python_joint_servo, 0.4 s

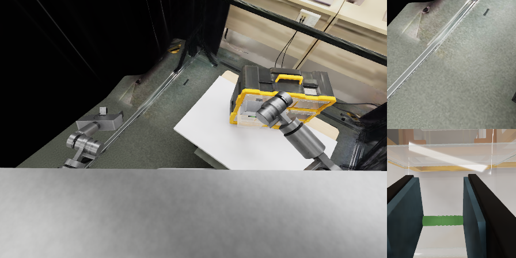R joints 123 -93 48 79 4 -91 -132, 469 -278 219, 37 -4 -93, -11 -99 0, 23. L joints -79 -91 107 -100 21 45 -25, 482 393 179, 74 0 -67, 2 -100 2, 82. Torso joints 13. Base. Camera 75 -1 890, 42 0 -91, 1 -100 0
right.servo_j([2.149, -1.627, 0.830, 1.371, 0.063, -1.586, -2.299])
right.gripper.move(0.023)
left.servo_j([-1.385, -1.594, 1.860, -1.742, 0.371, 0.779, -0.439])
left.gripper.move(0.082)
torso.move(0.013)
base.move(0.000, 0.000, 0.000)

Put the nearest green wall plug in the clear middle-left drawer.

right.servo_j([2.135, -1.626, 0.810, 1.194, 0.057, -1.397, -2.293])
right.gripper.move(0.018)
